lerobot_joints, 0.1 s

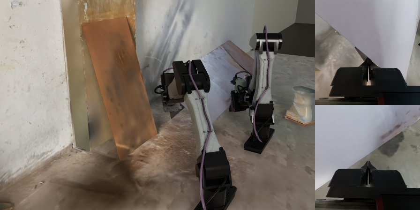R joints -62 101 10 63 -26 -11, 210 -474 5, 77 -49 -40, -55 -83 -4, 0. L joints -46 138 95 15 15 -1, 412 -250 41, 42 -79 -45, -84 -52 13, 0. Camera -260 922 631, 50 -78 -39, -84 -54 -1
{"right_j1.pos": -62.0, "right_j2.pos": 100.6, "right_j3.pos": 10.2, "right_j4.pos": 63.5, "right_j5.pos": -26.4, "right_j6.pos": -10.6, "right_grip.pos": 0, "left_j1.pos": -45.7, "left_j2.pos": 138.1, "left_j3.pos": 95.3, "left_j4.pos": 14.8, "left_j5.pos": 14.9, "left_j6.pos": -0.6, "left_grip.pos": 0}

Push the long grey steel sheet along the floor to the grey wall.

{"right_j1.pos": -61.2, "right_j2.pos": 102.6, "right_j3.pos": 10.0, "right_j4.pos": 69.5, "right_j5.pos": -25.1, "right_j6.pos": -10.3, "right_grip.pos": 0, "left_j1.pos": -47.2, "left_j2.pos": 137.6, "left_j3.pos": 94.8, "left_j4.pos": 18.0, "left_j5.pos": 6.5, "left_j6.pos": 2.8, "left_grip.pos": 0}
